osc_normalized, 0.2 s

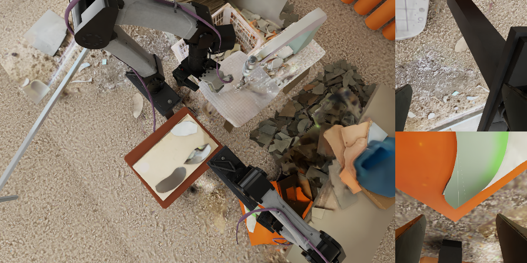R 13 -495 -379, 5 -8 -100, -98 -19 -3, 65. L 108 156 57, -22 -16 -96, -97 -11 23, 84. Camera -91 -108 747, 12 13 -98, 74 -68 0

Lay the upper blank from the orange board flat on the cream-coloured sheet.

[-0.018, 0.000, -0.066, -0.007, 0.012, -0.071, -1.00, 0.000, 0.000, 0.000, 0.000, 0.000, 0.000, -0.93]
